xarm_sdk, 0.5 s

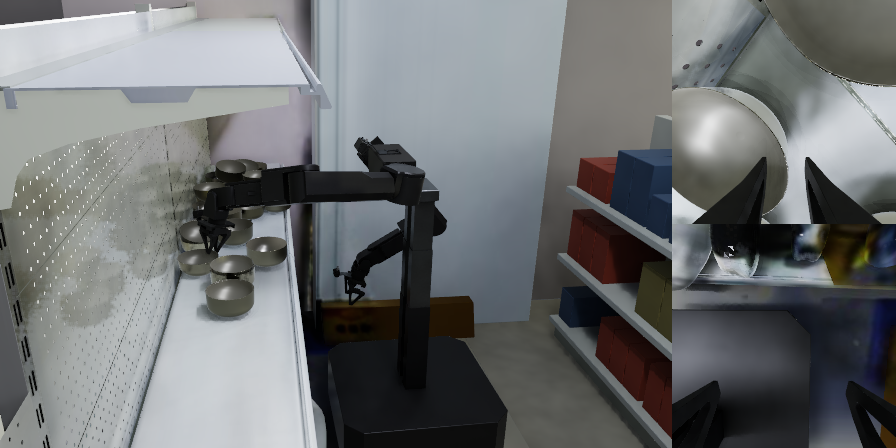R 214 -232 -362, 35 0 -94, 0 -100 1, 99. L 717 204 53, 20 7 -98, -71 -67 -19, 29. Base. Camera 565 2039 795, -12 -93 -34, -99 13 0
right.set_servo_cartesian([213.7, -231.5, -362.5, 179.6, -20.3, 0.3])
right.set_gripper_position(844)
left.set_servo_cartesian([716.8, 204.4, 52.7, -168.8, -4.7, -47.7])
left.set_gripper_position(248)
base.move(0.0, 0.0, 0.0)

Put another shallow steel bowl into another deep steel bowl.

right.set_servo_cartesian([214.0, -231.6, -362.2, 179.6, -20.3, 0.4])
left.set_servo_cartesian([714.8, 206.2, 53.3, -168.9, -3.9, -47.8])
left.set_gripper_position(0)
